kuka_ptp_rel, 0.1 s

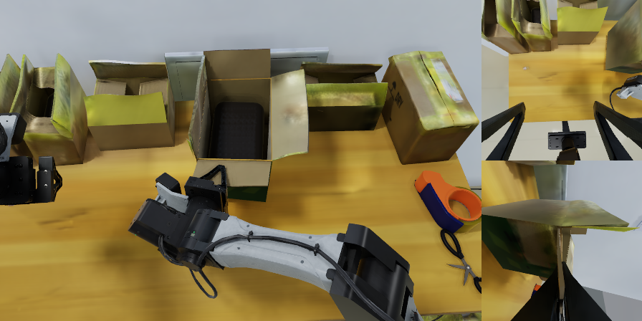R joints 65 124 99 -38 76 -34, 345 42 200, 93 -31 -21, 23 3 97, 2. L joints 12 78 97 -84 7 10, 279 350 307, 45 -3 -89, 0 -100 3, 98. Camera -48 22 880, 52 -3 -85, -5 -100 0

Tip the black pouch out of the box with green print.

R: PTP_REL {A1 1.98, A2 -6.41, A3 -8.28, A4 5.57, A5 -0.87, A6 -2.18}
R: GRIP(0.0)
